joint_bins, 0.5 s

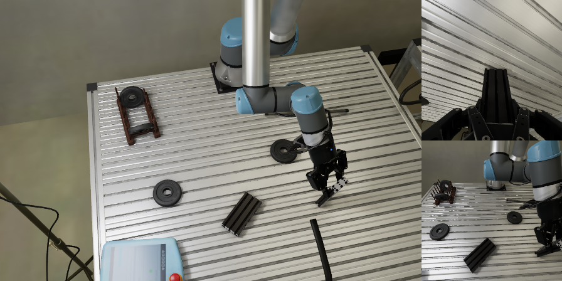R joints 82 -74 128 -176 -70 -28, 591 144 104, 54 25 -80, -43 90 -1, 61. Camera 997 -316 1126, -53 12 -84, 22 98 0

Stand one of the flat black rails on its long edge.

128 132 130 119 128 131 147
